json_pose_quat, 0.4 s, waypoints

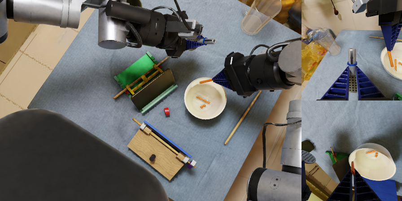R 434 -120 137, -7 46 -89, -42 -82 -39, 6. L 499 -25 170, 46 -74 -49, -89 -38 -26, 16. Camera 167 -56 904, 14 9 -99, 52 -85 0
{"right": {"position": [0.434, -0.120, 0.137], "rotation": [0.222, -0.950, 0.202, 0.082], "gripper": 0.006}, "left": {"position": [0.499, -0.025, 0.170], "rotation": [0.175, 0.685, -0.527, 0.471], "gripper": 0.016}}

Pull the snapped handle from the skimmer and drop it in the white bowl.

{"right": {"position": [0.403, -0.127, 0.087], "rotation": [0.201, -0.965, 0.134, 0.099], "gripper": 0.000}, "left": {"position": [0.500, -0.026, 0.171], "rotation": [0.172, 0.688, -0.528, 0.468], "gripper": 0.000}}
